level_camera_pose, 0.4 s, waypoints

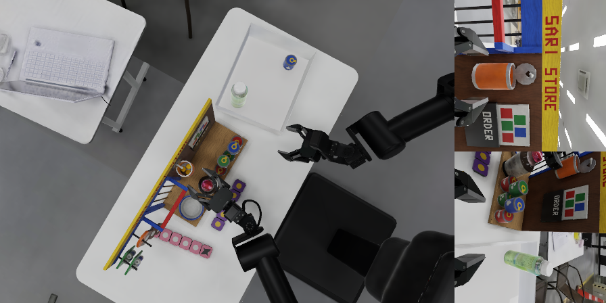R 187 977 128, -77 57 28, 34 0 94, 74. L -91 950 6, -75 0 66, 66 0 75, 62. Camera 1151, 0 100 9, 100 0 0
R547744282423557528534500594074 L477738251425500566566500575062

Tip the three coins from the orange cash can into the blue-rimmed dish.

R547744282423557528534500594075 L469737258424500565565500576063
